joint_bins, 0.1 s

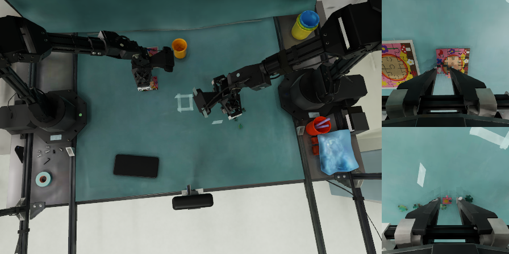R joints 2 8 37 0 44 -16, -13 -149 27, 0 3 -100, 95 30 1, 27. L joints 21 15 28 0 46 20, 128 137 17, 0 0 -100, -100 -1 0, 23. Camera -271 -8 861, 21 -1 -98, -10 -100 -1

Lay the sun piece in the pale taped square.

128 129 127 128 130 128 106 128 128 128 128 128 128 71
